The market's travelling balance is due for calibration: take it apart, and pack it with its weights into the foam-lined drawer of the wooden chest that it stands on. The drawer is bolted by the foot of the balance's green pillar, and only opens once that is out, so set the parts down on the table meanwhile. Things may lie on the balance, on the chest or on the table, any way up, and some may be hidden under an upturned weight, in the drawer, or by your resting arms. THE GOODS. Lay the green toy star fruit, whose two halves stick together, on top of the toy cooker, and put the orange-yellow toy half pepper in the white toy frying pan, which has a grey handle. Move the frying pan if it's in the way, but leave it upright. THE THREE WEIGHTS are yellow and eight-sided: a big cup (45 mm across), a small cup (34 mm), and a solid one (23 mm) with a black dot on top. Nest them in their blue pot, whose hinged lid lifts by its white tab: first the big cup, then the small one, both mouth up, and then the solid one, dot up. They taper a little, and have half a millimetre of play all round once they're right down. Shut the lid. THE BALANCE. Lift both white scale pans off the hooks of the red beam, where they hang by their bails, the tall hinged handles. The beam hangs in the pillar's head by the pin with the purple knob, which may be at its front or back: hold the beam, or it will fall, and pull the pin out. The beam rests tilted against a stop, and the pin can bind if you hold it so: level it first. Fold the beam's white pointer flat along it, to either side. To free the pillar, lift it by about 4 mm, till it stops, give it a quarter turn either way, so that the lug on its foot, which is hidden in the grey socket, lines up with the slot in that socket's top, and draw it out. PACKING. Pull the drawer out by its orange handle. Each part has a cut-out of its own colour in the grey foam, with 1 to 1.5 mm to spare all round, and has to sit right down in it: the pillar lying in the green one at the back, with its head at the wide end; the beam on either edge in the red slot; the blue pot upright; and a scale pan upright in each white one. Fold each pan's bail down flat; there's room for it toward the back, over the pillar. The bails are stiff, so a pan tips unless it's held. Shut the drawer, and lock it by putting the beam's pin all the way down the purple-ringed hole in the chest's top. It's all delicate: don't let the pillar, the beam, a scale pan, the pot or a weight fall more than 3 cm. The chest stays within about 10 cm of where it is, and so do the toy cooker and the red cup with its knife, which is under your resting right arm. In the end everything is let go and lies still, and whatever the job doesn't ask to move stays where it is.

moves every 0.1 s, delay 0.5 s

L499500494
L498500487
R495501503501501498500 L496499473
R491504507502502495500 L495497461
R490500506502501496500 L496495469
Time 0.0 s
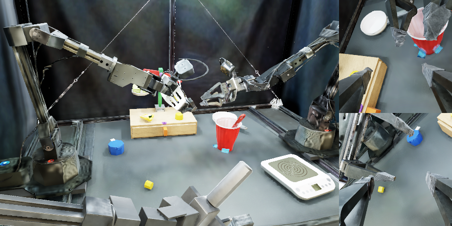C523 R528581466404526492510561578063 L520583468568547556544534417062

R481499512504503493500 L495495468
R472501519505504489500 L492495466
R475500517504504491500 L494495471
R474501520505505490500 L496495476
R469501521506505487500 L496496485
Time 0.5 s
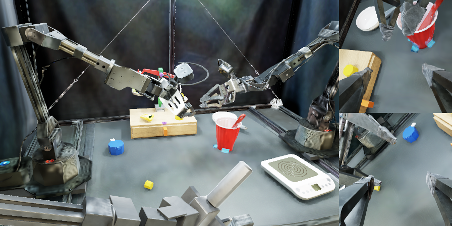C523 R527583467405531493514559579063 L519584458568548556543535417062

R473499518505505489500 L497495489
R472500521505505488500 L499496491
R468499522506506488500 L499496496
R472498520505505490500 L500496498
R472500521507506489500 L500495498
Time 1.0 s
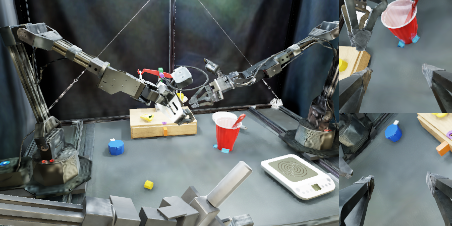C523 R517588473413549501528549582063 L517584448567548556544535417062

R469500525508507488500 L500495499
R473498521507506490500 L500495498
R472496521508507491500 L500496498
R469498522510508490500 L500498498
R475497516508506493500
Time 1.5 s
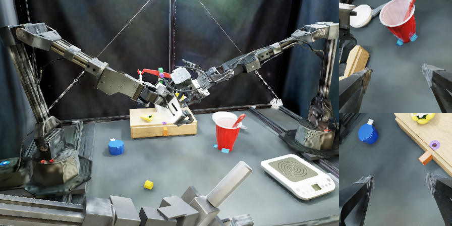C523 R506592481425565511543535583063 L517584446567548556544535417062

R477497513509506494500
R476495511509506495500
R478495510508505496500
R482495507506504498500
R485494506504503500500
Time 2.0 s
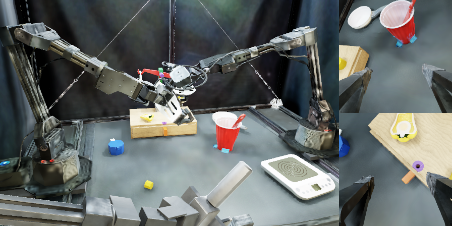C523 R495598491441576528556514581063 L516583446568547556544534417062

R487493506503502502500
R488492504503501502500
R489489502502501503500
R492487502501501503500
R492487502501501503500
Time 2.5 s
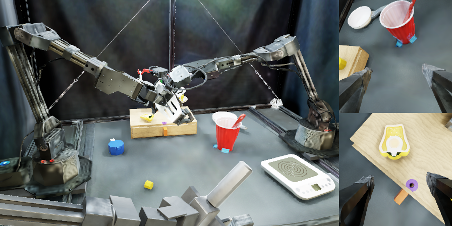C523 R488604496452578539563499578063 L516583446568547556544534417062

R492487503501501504500
R492489503501501504500
R492486503501500504500
R493484501500500504500
R494483502500500504500
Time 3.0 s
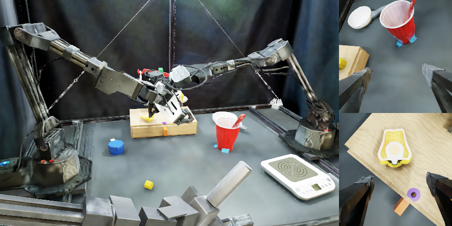C523 R486607497453578541563497577063 L516583446568547556544534417062

R495482502500500504500
R495481501501500504500
R495482503501501504500
R496482502501500504500
R497485501500500503500
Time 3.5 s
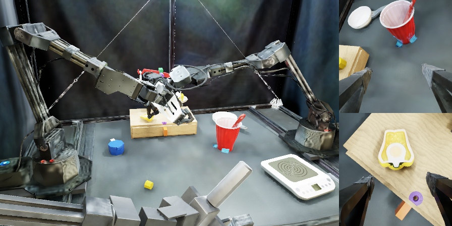C523 R485609497454578542563496577063 L516583446568547556544534417062

R498487501
R498487502
R499490501
R500492501
R500495501
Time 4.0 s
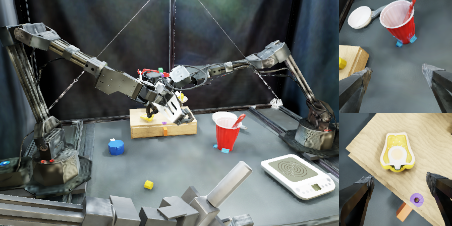C523 R484608497453577542563497577063 L516583446568547556544534417062

hold
hold
hold
hold
hold
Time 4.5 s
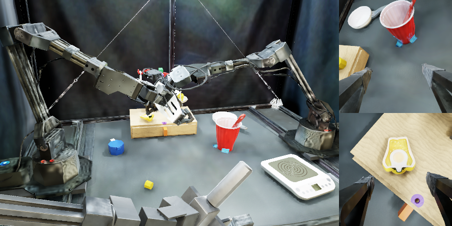C523 R483605497451576542563498577063 L516583446568547556544534417062

hold
R497505503
R494510506
R491517508
R490525510
R491528508
R492527506
R494524504
R495523502
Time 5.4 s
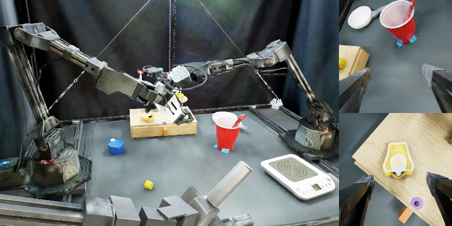C523 R482603499449575542564500577063 L516583446568547556544534417062

R496523503
R496521503
R496523504
R497522503
R498518500
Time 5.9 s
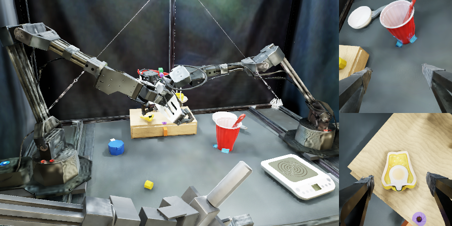C523 R478608502450575542564499577063 L516583446568547556544534417062

R500516501
R500515499
R501516500
R501515500
R500512500
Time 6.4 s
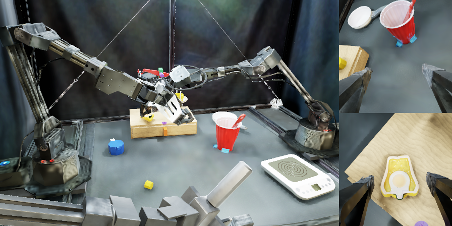C523 R477610503450575542564499577063 L516583446568547556544534417062

R501509500
R500504500
hold
hold
hold
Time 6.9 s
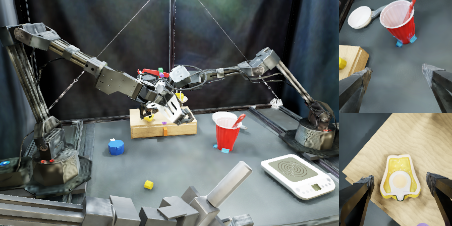C523 R477613503451576542564499577063 L516583446568547556544534417062

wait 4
R500500500500500501466 L495499505500501499461
R500501500501500501466 L488499511499503498461
R501500500500501500479 L478497520498503496475
R503502499500501499483 L471496528497503495494
R502502499500501499483 L470497528497503495500
R500500499500500500483 L470497527497504495500
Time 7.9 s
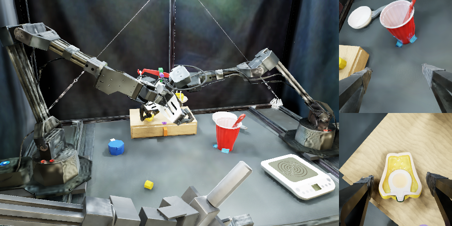C523 R477614503451576542563499577051 L516583446569547555544534417050

R501500498 L469498527498504495500
R500501497 L468499528498503495500
R500499498 L477501519498502498500
L478502518498502498500
L475500520498502496500
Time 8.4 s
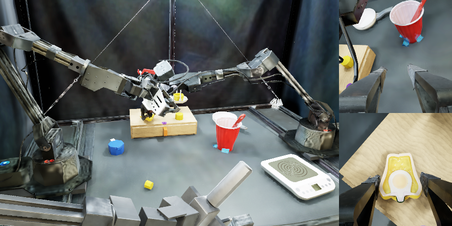C523 R477614504451576543564498577047 L505581455575543549541528413025

L471501526497501496500
R500496500 L469499528497500495500
R500493499 L470499526498502496500
R500491499 L473499524498501496500
R501482499 L473499525497501496500
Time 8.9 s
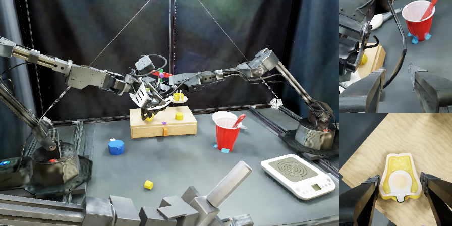C523 R477614504451576543564498577047 L494579464580539545538524411025

R502476499 L473499525496502496500
R502469499500501502490 L473498527496502497500
R508465500500503503490 L474494530496502497500
R514464499500505503490 L475492531496503497500
R521468500500506503490 L474490533496504496500
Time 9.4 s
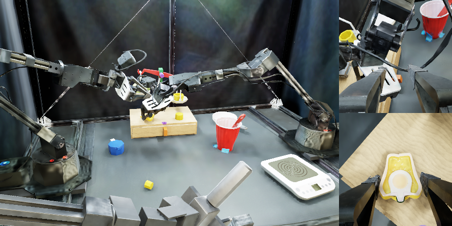C523 R477614504452577543564498577047 L481577476583534543538521410025

R515478498500504502490 L481493525497502497500
R522483497500505501490 L482494526497503497500
R532486498500507501490 L482492530496505497500
R540485498500509501490 L475491536496506497500
R528487498501506501490 L481492528497503497500
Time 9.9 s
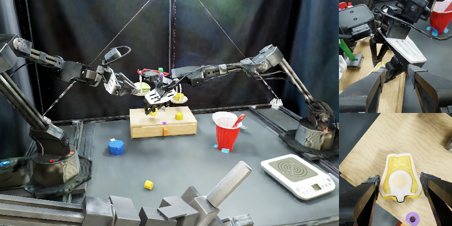C523 R483607505455577545569498573047 L469576487586535538534515407025

R528490499501505501490 L485494527496504497500
R534494501500507500490 L489494528496506497500
R541495503500508500490 L486494533495507497500
R530495502501505500490 L488494526497505497500
R530497505501506500490 L497497520497503497500
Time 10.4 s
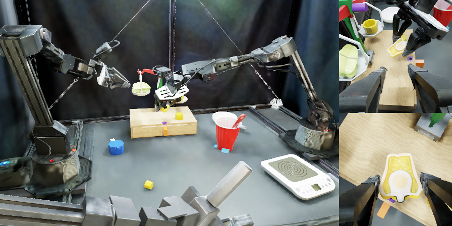C523 R495603505460577549577498564047 L460574498589535530528510405025

R533499507501507500490 L504498518498503497500
R539500509501508500490 L507500518498503497500
R529500508501505500490 L508499513499503498500
R529500511501505501490 L508498508
R533503516501507500490 L509498506
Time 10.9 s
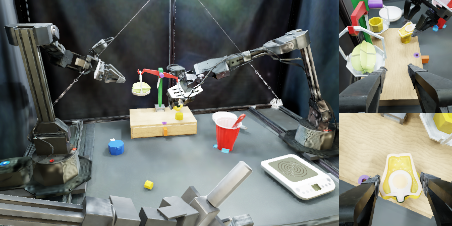C523 R509603507466577553583498556047 L456573507591536519519503402025

R539505521501509500490 L510498505
R529504517501507499490 L509496505
R529505517501507500490 L506495505500499497500
R532507518501507500490 L503494505500499497500
R537509522501508500490 L503494504500499497500
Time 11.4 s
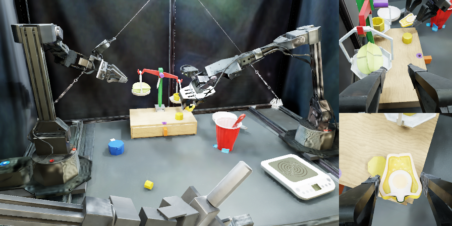C523 R523604509471577557588498548047 L458575511592536515516501401025

R528506519501507499490 L502494504501499497500
R529508519501507499490 L502495505501499497500
R532510519501507499490 L501496503
R537512522501509499490 L501498502
R529510519500507499490
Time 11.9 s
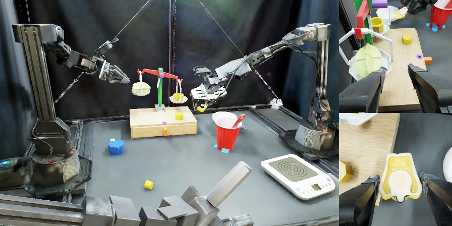C523 R537607516477577560593499537047 L460576511592536515516501401025

R528512518500507499490
R531514519501508499490
R536517522501509499490
R528512518501507498490
R524515514500506498490
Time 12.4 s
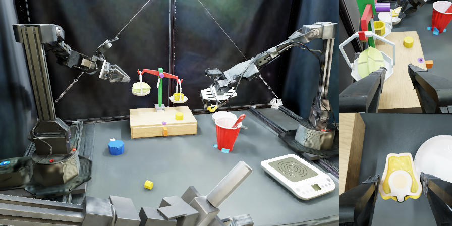C523 R549610524483576562596499527047 L460574512593534516517501401025

R523518513500506499490
R523520513500506499490
R519517511500505498490
R514519507500503497490
R510520504500502496490
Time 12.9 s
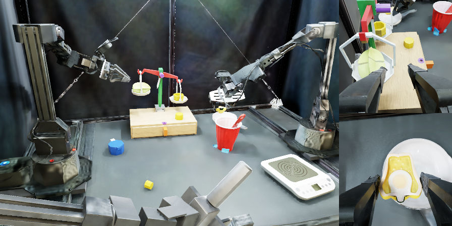C523 R560615531489576564599500517047 L460574512593533516516501401025

R508520503500501496490
R508519502500501497490
R508518502500501497490
R508515502499501496490
R507514502499501496490
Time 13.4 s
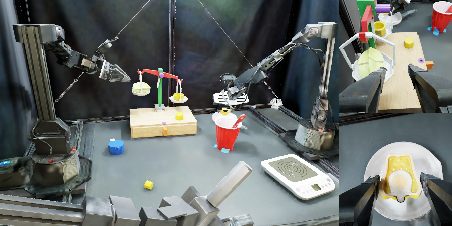C523 R565620534491575565599502511047 L460574512593533516516501401025

R507515502499501496490
R507515502500501497490
R506512502500501497490
R507509502500501497490
R507508501500501496490
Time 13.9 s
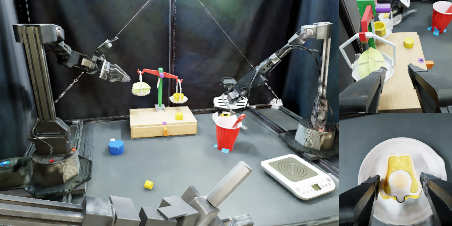C523 R566624534492575565599502510047 L460574512593533516516501401025

R507509501500501496490
R507508502500501497490
R506508501499500497490
R505505501
R503503501
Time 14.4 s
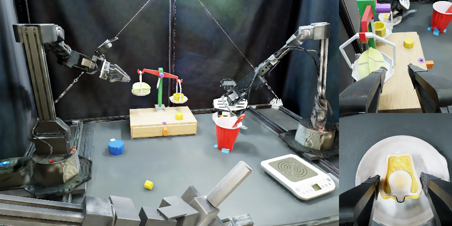C523 R566625534492575565599501510047 L460574512593533516516501401025

R502503500
hold
hold
hold
hold
R500500500500500500514 L503501501
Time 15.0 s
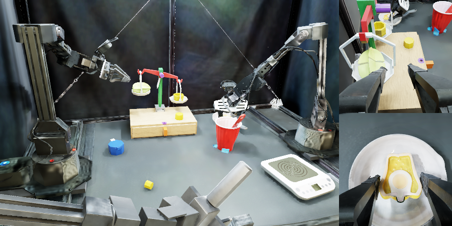C523 R567627535494576565600500510047 L460574512593533516516501401025

R501500500500501500512 L507503502
R500500500500500500509 L516508503
L521510504
L517508503
R499495497 L514508503
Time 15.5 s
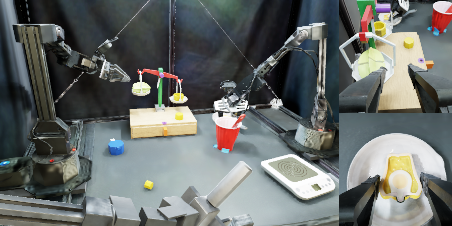C523 R567627535494576565600499510049 L460574512593534516517501401025

R500492495 L513506503
R500489494 L514507501
R498488494 L513506501
R497489493 L509505501
R496489493 L507504501
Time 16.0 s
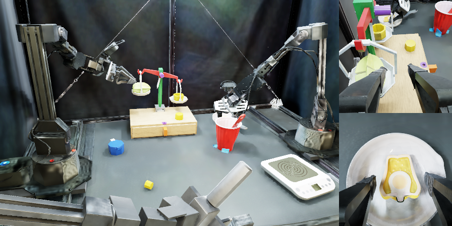C523 R568628535495576565600499510058 L467577514593534516516502401025

R497488493 L506503501
R497488493 L505503501
R497489493 L505503500
R497491495 L503502500
R497493496 L501502500
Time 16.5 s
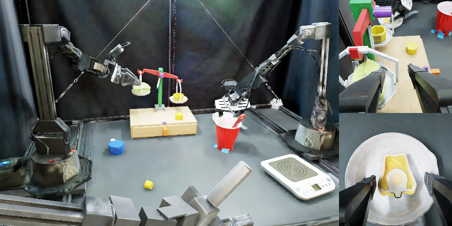C523 R569625533496576564600498509058 L472579515593534516516502401025

R496494497
R496496497
R496496497
R496496496
R496496498
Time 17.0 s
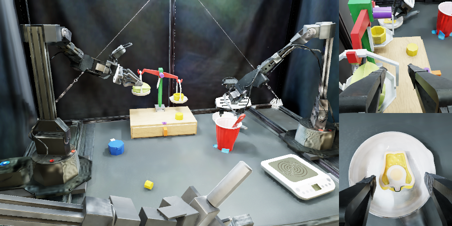C523 R569623532496576564600498508058 L473580515593534516516502401025

R498498499
hold
hold
hold
hold
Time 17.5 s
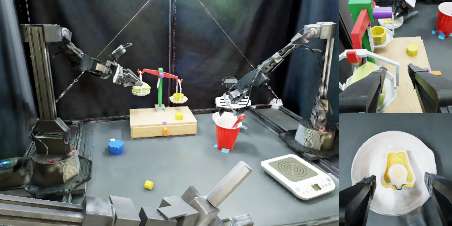C523 R568622531495576565600499509058 L473580515593533516516501401025

hold
hold
hold
L501501500500500501475
L501500500500500501475
L500500500500500501488
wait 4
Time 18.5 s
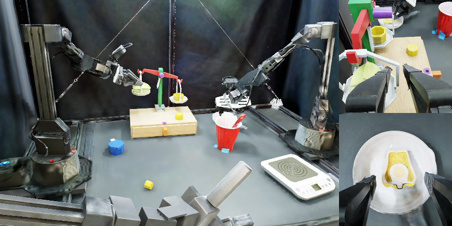C523 R568622531495576565600499510058 L473580515593534516516502401003

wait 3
L500496501
L500492501
L499485501
L499478500
L495474500
L491472500
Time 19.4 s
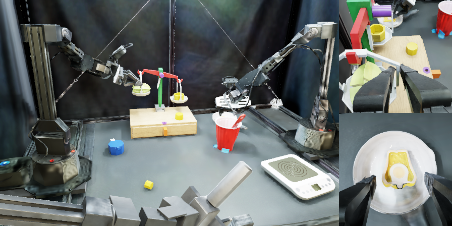C523 R568622531495576565600499510058 L473580515593534516516501401003

L484476500
L478479501
L475487494502502499498
L475492487501505499498
L481500475501510499498
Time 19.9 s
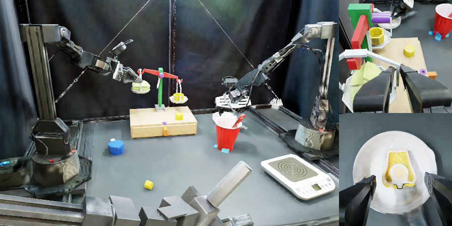C523 R568622531495576565600499510058 L473575513592535514515499401003

L486507466500513499498
L491508468500512499498
L497509467500513499498
L501511464500515499498
L503511464499515499498
